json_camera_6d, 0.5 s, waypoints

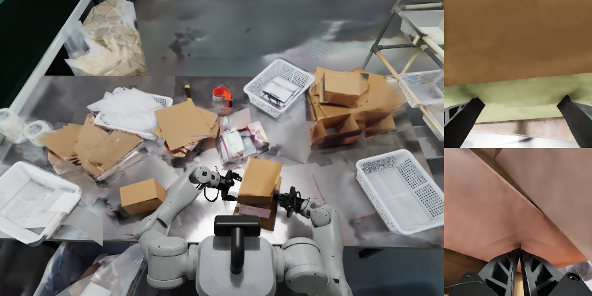R 249 235 1271, -72 -19 67, 9 -98 -18, 4. L 104 210 1293, 81 34 47, -20 92 -32, 82. Camera 1281, -1 -56 -83
{"right": {"position": [0.249, 0.235, 1.271], "rotation": [-0.691, 0.069, -0.720, 0.088, -0.980, -0.178], "gripper": 0.004}, "left": {"position": [0.104, 0.210, 1.293], "rotation": [0.545, -0.169, -0.821, -0.203, 0.924, -0.325], "gripper": 0.082}}

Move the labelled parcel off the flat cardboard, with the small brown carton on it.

{"right": {"position": [0.236, 0.219, 1.244], "rotation": [-0.674, 0.083, -0.734, 0.083, -0.979, -0.187], "gripper": 0.004}, "left": {"position": [0.116, 0.198, 1.259], "rotation": [0.508, -0.165, -0.846, -0.220, 0.924, -0.312], "gripper": 0.082}}
